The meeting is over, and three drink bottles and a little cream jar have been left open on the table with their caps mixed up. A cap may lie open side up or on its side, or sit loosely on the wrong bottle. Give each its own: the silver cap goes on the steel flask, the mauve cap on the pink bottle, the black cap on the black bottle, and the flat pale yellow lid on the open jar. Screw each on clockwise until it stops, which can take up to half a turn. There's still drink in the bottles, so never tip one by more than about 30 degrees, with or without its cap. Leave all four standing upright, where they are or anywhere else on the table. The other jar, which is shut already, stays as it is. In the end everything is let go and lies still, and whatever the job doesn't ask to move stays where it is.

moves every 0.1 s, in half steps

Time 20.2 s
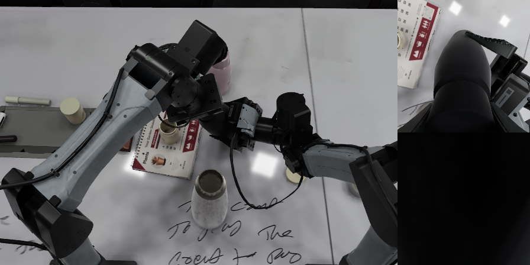C566 R505699345411530534525470592075 L500666337526594524594470515044

R498490500 L504510499
R498492500 L504510499
R498492500 L504510499
R498492500 L504510499
R498492500 L504510499
R498492500 L504510499
R500492500 L504510499
R500492500 L504510499
R500492500 L506510499
R500492500 L506510499
R500492500 L504510499
R500494500 L506510499508538513500
R500492500 L506510499517572522500
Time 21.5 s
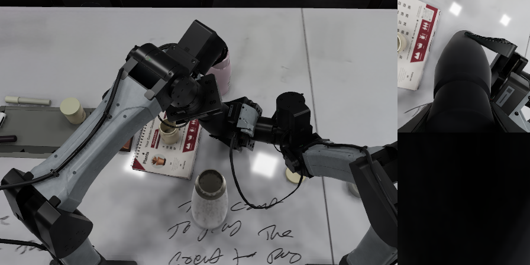C566 R504698345411530534525470592075 L500666337525594525596472508044

R500492500 L506510497519580526500
R500494500 L506512499517574524500
R498496502 L506514497510552517500
L506514499505534511500
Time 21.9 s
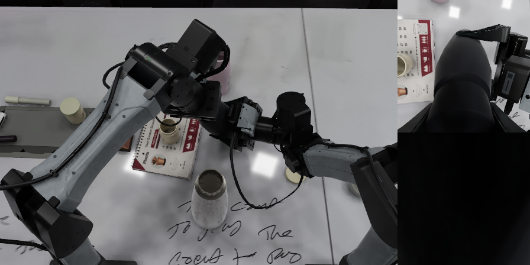C566 R504698345411530534525470592075 L500665337525593525595481477044

L506516499501520508500
L506516499499512506500
R500496502 L506516499499508504500
R501496504 L506514499496504502500
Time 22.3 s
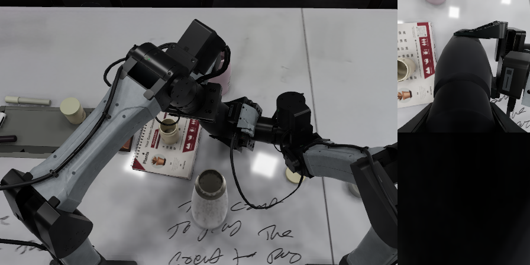C566 R504698345411530533524471592075 L500665337525594525594483471044

R501496504 L506514501
R501496504 L506514501
R501496504 L506514501
R501496504 L506514501
R501496504 L508514501
R501496506 L508514501
R501496504 L506514501
R501496504 L506514503510540515500
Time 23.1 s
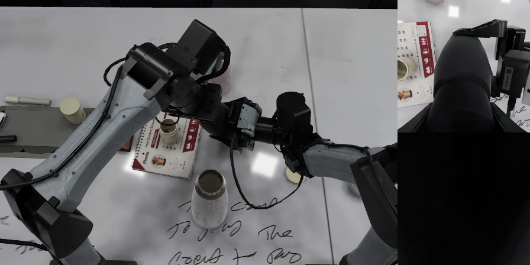C566 R504698345410530533524470592075 L500665336525594524594483470044

R501496504 L506514501521580526500
R501498504 L506514501524584527500
R501498504 L506512501519572524500
R502502504 L506512501512546517500
